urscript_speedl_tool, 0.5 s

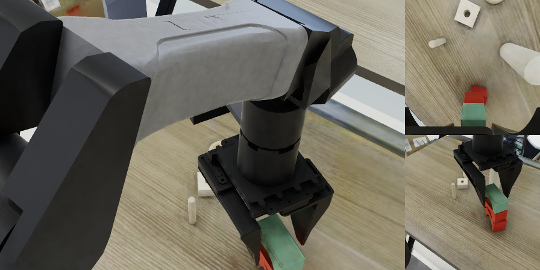R 81 531 301, -1 100 -1, 90 1 43, 54. Camera 610, 0 76 65, 100 0 0

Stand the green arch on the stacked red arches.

speedl(in_tool([0.000, 0.002, -0.105, -0.01, 0.01, 0.00]), a=5)
rq_move(0)
